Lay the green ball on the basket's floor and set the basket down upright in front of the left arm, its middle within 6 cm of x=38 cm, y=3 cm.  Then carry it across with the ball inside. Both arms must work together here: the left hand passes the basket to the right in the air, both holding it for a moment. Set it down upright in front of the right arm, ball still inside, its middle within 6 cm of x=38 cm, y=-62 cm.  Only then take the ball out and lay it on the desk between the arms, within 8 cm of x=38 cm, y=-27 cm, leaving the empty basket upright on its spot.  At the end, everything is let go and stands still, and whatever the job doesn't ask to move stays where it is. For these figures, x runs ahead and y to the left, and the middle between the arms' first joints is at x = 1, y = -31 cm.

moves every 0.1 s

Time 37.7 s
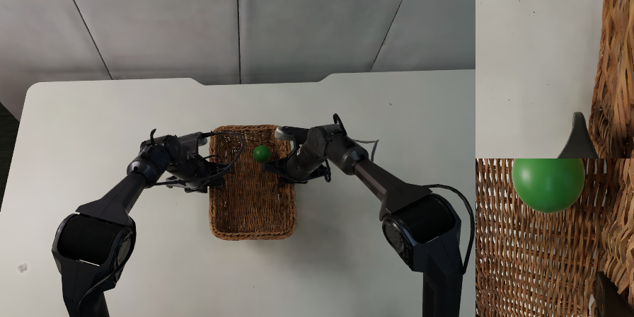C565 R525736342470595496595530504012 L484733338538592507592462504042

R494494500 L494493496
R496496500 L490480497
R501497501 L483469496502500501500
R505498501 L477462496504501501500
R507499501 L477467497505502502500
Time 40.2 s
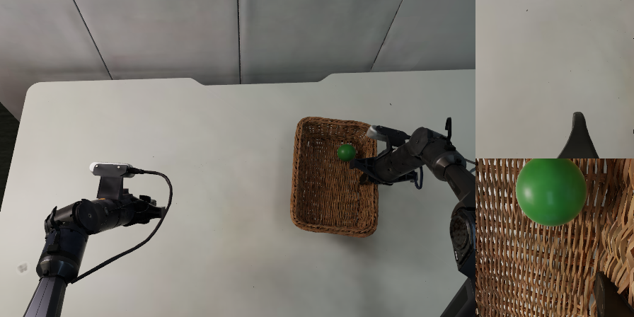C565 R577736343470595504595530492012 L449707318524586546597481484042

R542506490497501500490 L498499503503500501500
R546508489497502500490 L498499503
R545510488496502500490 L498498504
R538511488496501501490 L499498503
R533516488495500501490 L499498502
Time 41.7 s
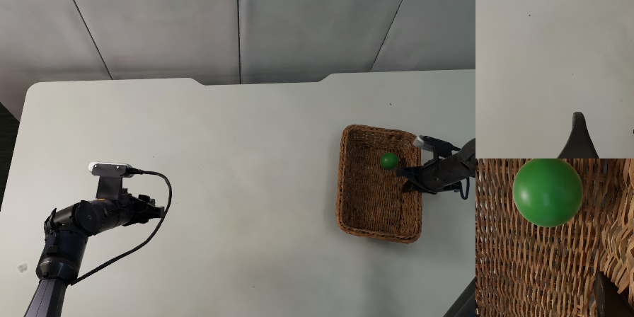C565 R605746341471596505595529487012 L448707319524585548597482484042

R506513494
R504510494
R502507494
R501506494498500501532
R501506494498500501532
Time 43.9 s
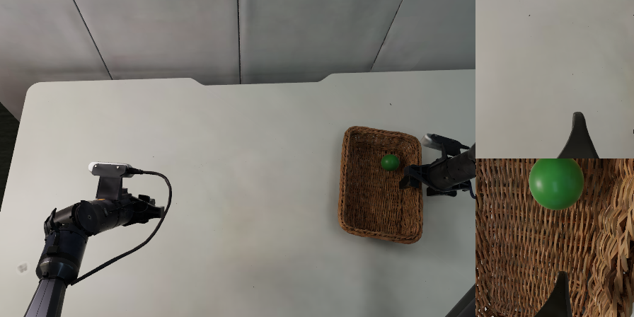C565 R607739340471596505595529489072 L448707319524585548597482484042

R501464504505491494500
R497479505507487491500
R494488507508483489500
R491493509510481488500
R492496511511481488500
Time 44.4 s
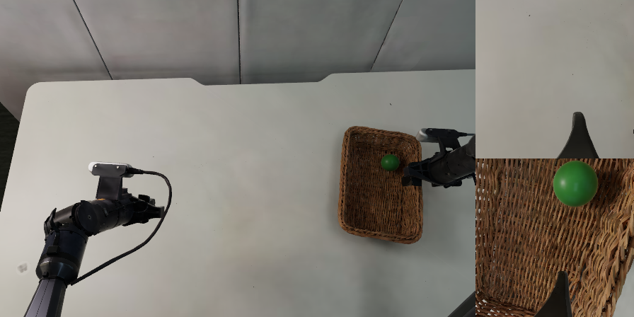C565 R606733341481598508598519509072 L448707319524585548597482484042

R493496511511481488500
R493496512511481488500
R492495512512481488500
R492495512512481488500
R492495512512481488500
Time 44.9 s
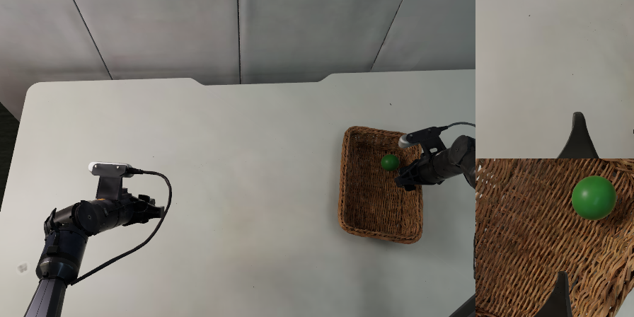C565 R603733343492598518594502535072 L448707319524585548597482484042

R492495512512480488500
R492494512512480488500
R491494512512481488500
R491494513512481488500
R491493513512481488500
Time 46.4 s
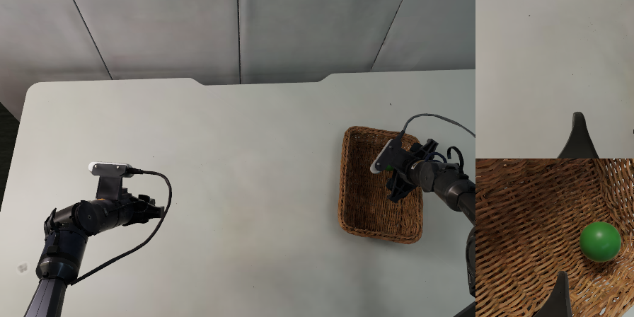C565 R597734349505589545555460573072 L448707319524585548597482484042

R497493505503499500500
R497493504503500500500
R497494504
R498496503
R499498501
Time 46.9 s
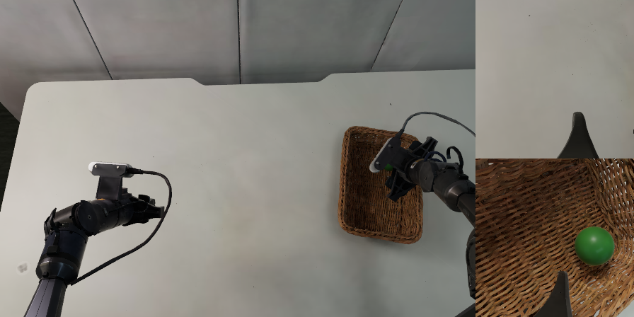C565 R596732350505588547555458572072 L448707319524585548597482484042

hold
hold
hold
hold
R500505504
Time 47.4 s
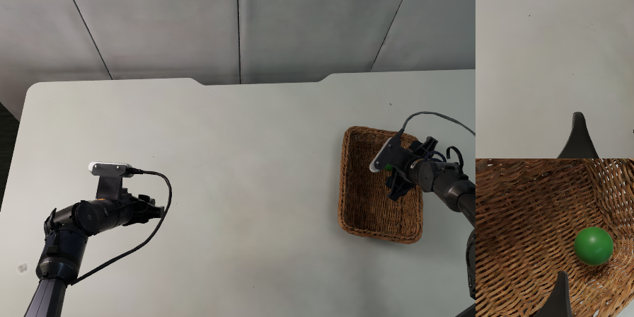C565 R596732350505588548555458572072 L448707319524585548597482484042

R500511507
R499522515500499500500
R499533520
R499526516
R499524515
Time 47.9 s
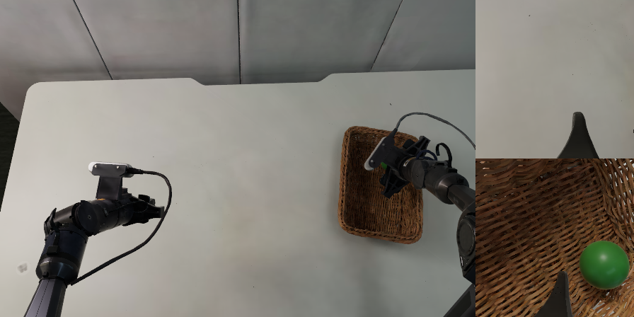C565 R596741355505588548554458572072 L448707319524585548597482484042

R499523515
R499520514501499500500
R499516510
R500509506
R500505504
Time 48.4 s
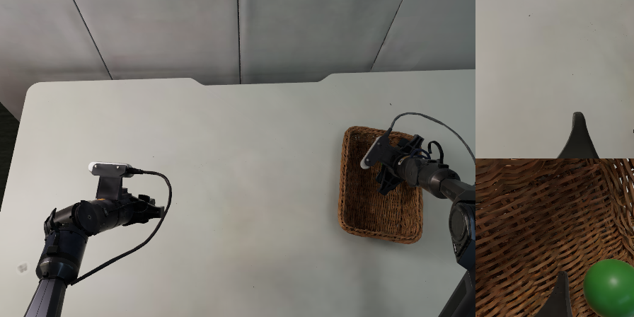C565 R595746359505587549553457573072 L448707319524585548597482484042

R500504502
R500504501
R500504500499500500460
R500504500499500500460
R500504500499500500471
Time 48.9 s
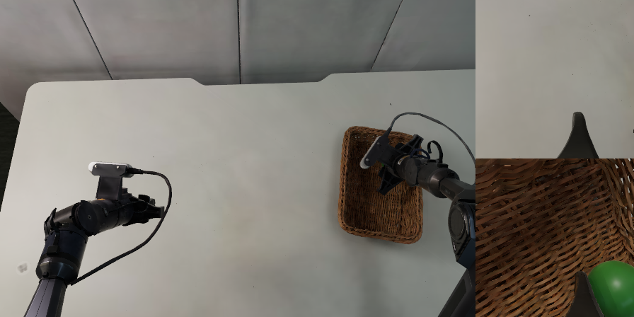C565 R595747360504587549553457573044 L448707319524585548597482484042

R500502500499500500485
R500502499499500500485
R500502499499500500485
R500494498
R500485498
R500469498
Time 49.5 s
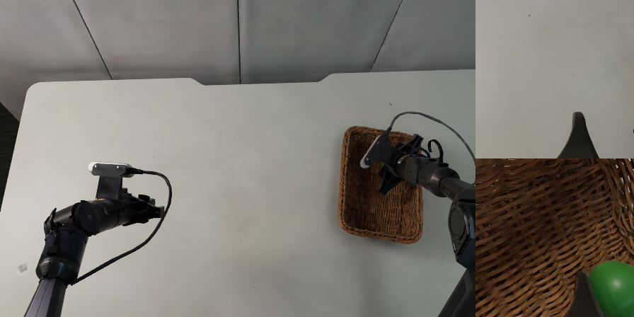C565 R595746359504588547553458573044 L448707319524585548597482484042

R500454499
R500462501
R500477501
R500491499
R499495499
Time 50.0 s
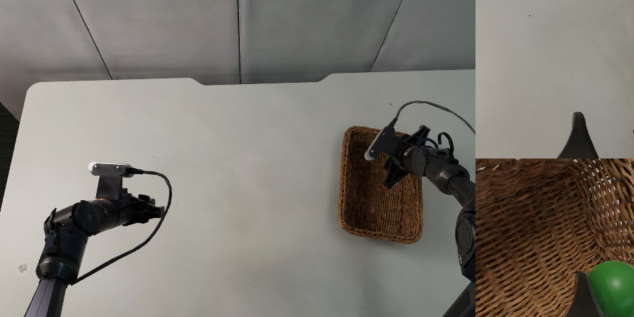C565 R596736360505588548553458573044 L448707319524585548597482484042

R499494499
R500494500
R500495500
R500497500
R500498500
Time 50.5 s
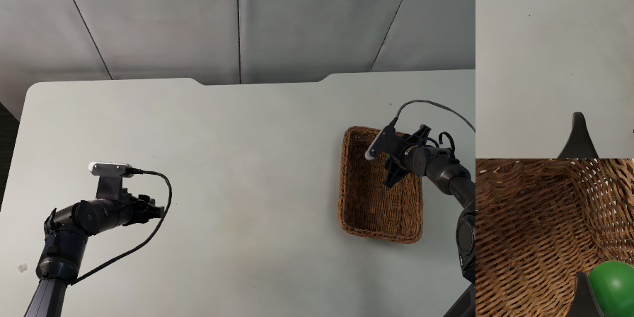C565 R595735360504588548553457573044 L448707319524585548597482484042

hold
hold
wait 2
R493498498
R486496497499500501490
R473494493497499503490
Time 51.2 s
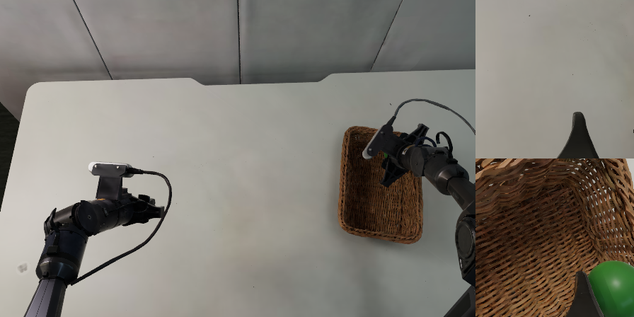C565 R592734360503588548554458573044 L448707319524585548597482484042

R465493490495498503490
R463492490495498503490
R462492491496499502490
R461493492496499502490
R460493492496499502490
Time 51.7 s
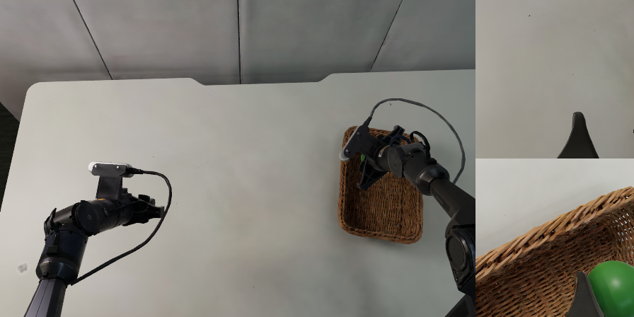C565 R576731355498591542553466577044 L448707319524585548597482484042

R473495494497500501490
R473497494497500501490
R469499493497500501490
R463500492497499502490
R472501494
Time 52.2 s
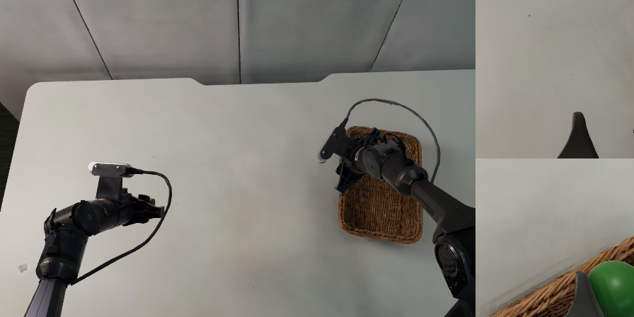C565 R562729352495592538553470579044 L448707319524585548597482484042

R473502494497499501490
R469504493496500501490
R462505492496500501490
R472505494497500500490
R472505494497499500490
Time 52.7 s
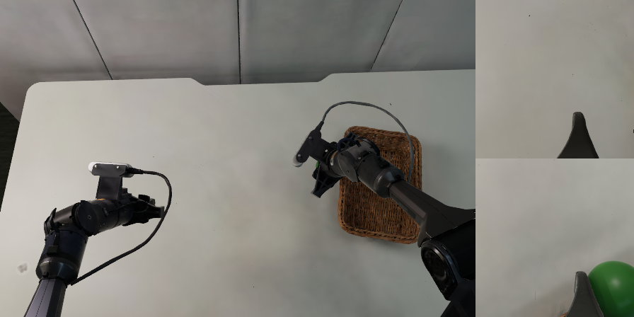C565 R548729349492594534553475581044 L448707319524585548597482484042

R469505493496499501490
R464505492496499501490
R473505493497500501490
R472505493497500501490
R468505492496500501490
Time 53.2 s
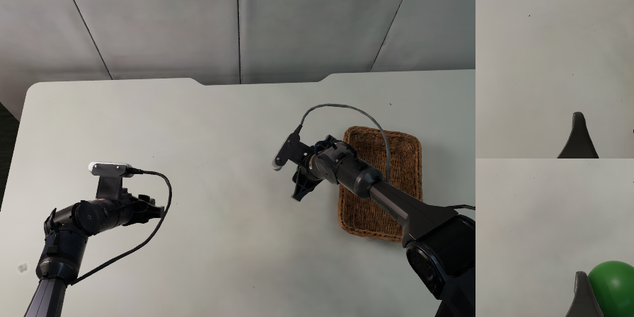C565 R536729346489595531552479583044 L448707319524585548597482484042

R461504491495500502490
R471504493496500501490
R471506493496500501490
R467508492496501502490
R463509491496500502490
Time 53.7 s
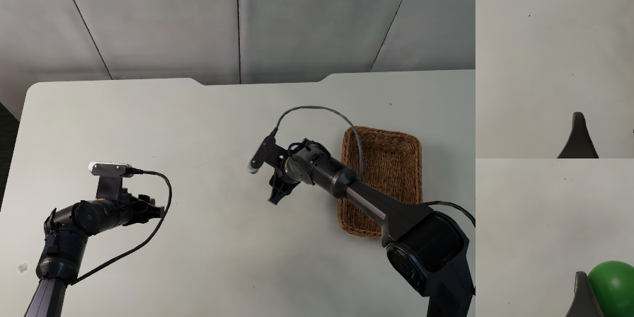C565 R522730343487595527551484585044 L448707319524585548597482484042

R461514490495500502490
R462519490495500502490
R470519492496501501490
R474525493496501501490
R477528494497501501490
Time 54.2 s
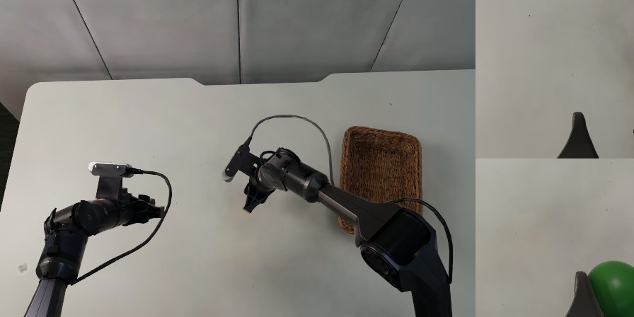C565 R508737340484596521550489586044 L448707319524585548597482484042

R479529495497500501490
R482526497
R484522500
R487518502500501502490
R490515502
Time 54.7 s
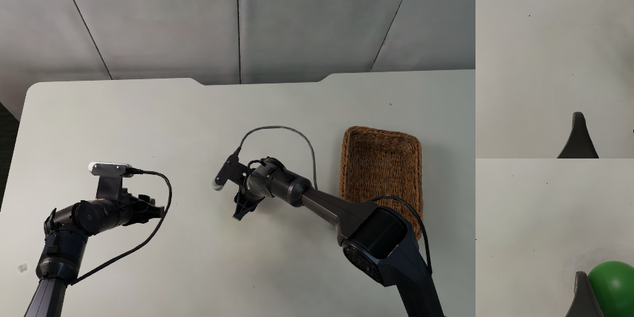C565 R503746338484597518549492587044 L448707319524585548597482484042

R492513502
R492511502500501502490
R492511502
R493510501
R493511501
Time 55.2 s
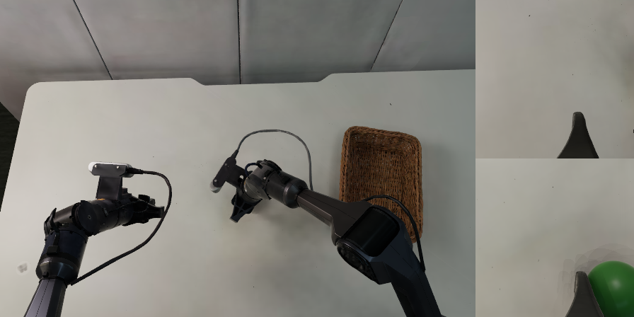C565 R501750337484597518550493586044 L448707319524585548597482484042

R494509501
R495506502
R496504502
R497504502500500501523
R498504502500500501523
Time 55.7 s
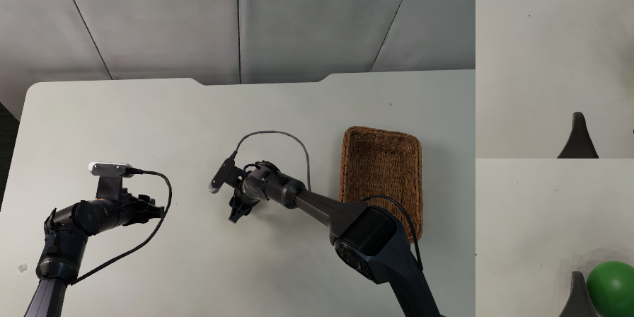C565 R500750337483597518550493586057 L448707319524585548597482484042

R498504502500500501516
R499504501
R500502501
hold
hold
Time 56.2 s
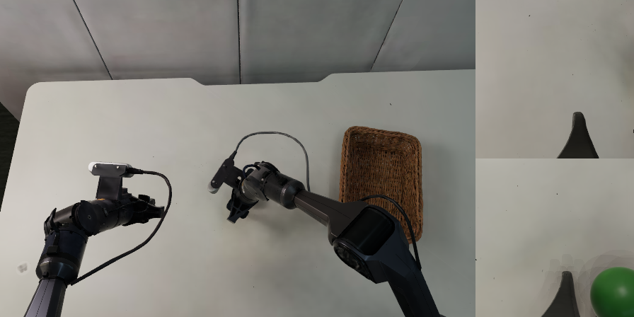C565 R499751337482597518550494586065 L448707319524585548597482484042

hold
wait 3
R502494499
R503488498
R505472496
R508459493
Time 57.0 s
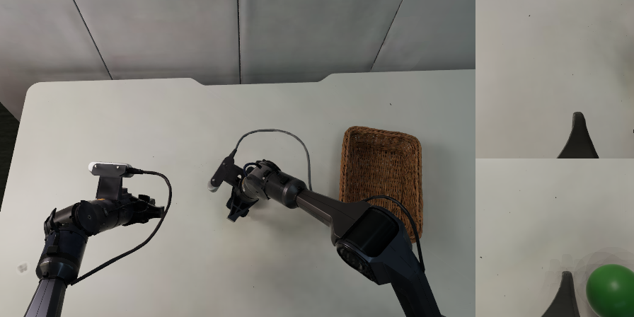C565 R499747338481596519550493586065 L448707319524585548597482484042

R511450490
R513448489
R510466490
R507483493
R504495495
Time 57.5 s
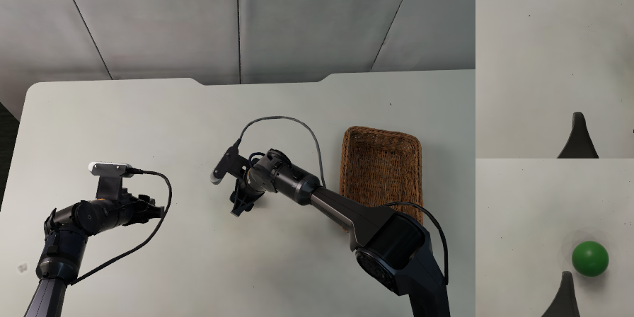C565 R502732336481596519550493586065 L448707319524585548597482484042

R503498496
R503498497
R502498497
R502498498
R501498498
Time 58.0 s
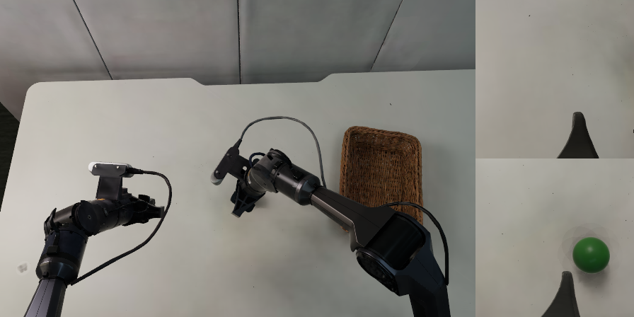C565 R502732335482597518550494586065 L448707319524585548597482484042

hold
hold
hold
hold
hold
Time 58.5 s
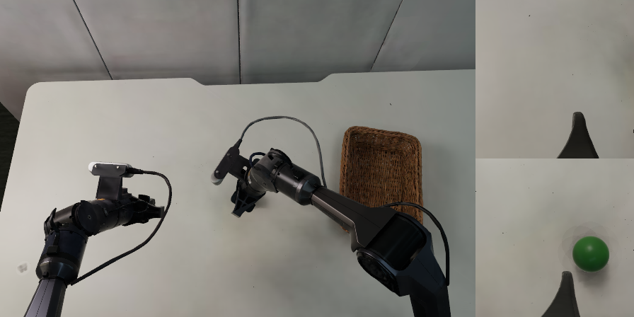C565 R502731335482597518550494586065 L448707319524585548597482484042

hold
hold
hold
hold
hold
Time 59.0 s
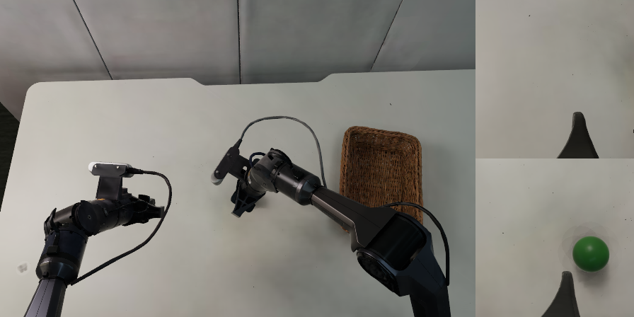C565 R502731335482597518550494586065 L448707319524585548597482484042

hold
hold
hold
hold
hold
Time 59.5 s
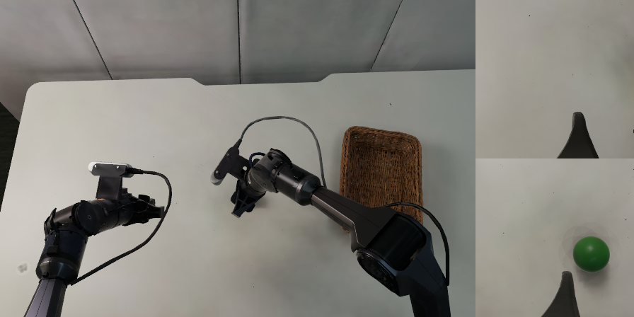C565 R502731335482597518550494586065 L448707319524585548597482484042

done
